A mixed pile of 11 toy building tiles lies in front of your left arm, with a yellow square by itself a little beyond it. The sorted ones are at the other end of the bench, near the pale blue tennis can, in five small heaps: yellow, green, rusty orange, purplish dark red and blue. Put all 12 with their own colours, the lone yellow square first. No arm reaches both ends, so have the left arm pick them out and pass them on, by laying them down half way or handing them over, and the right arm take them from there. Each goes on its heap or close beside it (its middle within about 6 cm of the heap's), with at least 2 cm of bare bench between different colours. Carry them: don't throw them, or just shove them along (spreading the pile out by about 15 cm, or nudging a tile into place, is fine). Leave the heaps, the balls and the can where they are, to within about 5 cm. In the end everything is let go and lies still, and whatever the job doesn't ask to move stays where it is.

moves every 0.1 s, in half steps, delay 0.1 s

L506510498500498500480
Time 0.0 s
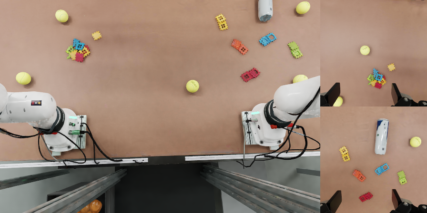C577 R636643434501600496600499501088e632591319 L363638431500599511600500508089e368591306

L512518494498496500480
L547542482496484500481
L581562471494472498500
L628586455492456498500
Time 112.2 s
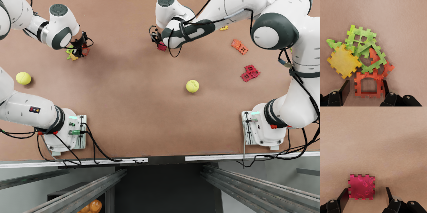C577 R501759397500600498597499475068e585625345 L385760390491600501526501597061e375600327

R487516516 L504500504
R490512510
R492508506
R496502502
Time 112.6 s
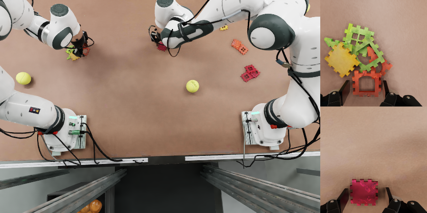C577 R500761398500600499597499474068e584627346 L386760390491600502526500597061e376600328

hold
R502494500
R504494498
R504496498
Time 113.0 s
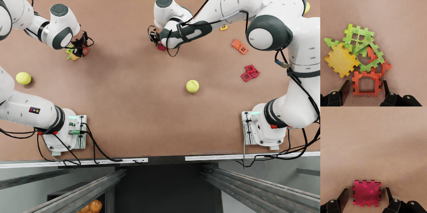C577 R499761399500600500597500474068e583628346 L386760391491600502526500597061e376600328

R506496496
R506496496
R506496496
R506496496
R506496496
R506496496500500500460 L500500500500500500460
R506496496500500500460 L500500500500500500460
R506496496500500500460 L500500500500500500460
R506498496500500500460 L500500500500500500460
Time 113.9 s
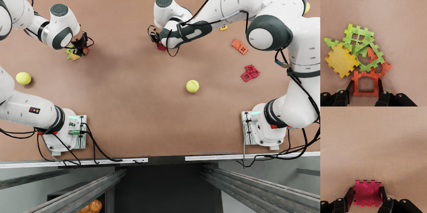C577 R499760399500600500597500474043e583628346 L386760391491600502526500597044e376600328

R506500496500500500460 L500500500500500500460
R504500498500500500460 L500500500500500500460
R502500500500500500460
hold
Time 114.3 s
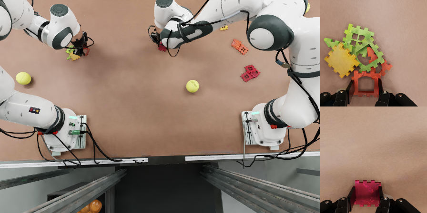C577 R500761398501600500597499474043e584627345 L386760391491600502526500597044e376600328

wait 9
R498492502 L500492500
R498482502 L500484500
R504450498 L502454500
R512422494 L502426498
R549412482 L520406497498502500490
